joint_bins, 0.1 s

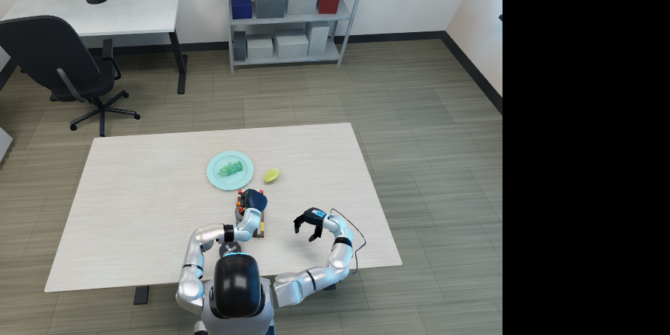R joints -43 -81 52 43 29 -63 36, 229 -259 150, -63 52 -57, 64 77 -1, 46, tips -56 55 113, -54 110 120, -62 49 36. L joints -90 9 -78 12 62 57 -53, 342 -49 208, 30 40 -86, 79 -61 -1, 49, tips 5 52 125, 5 111 132, 42 42 54. Camera -154 -32 1215, 56 -3 -83, -7 -100 -1

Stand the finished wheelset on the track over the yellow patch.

128 128 128 128 128 128 128 111 128 128 128 128 128 128 128 128 128 128 129 128 127 127 127 128 148 128 128 128 128 128 128 128 128 128
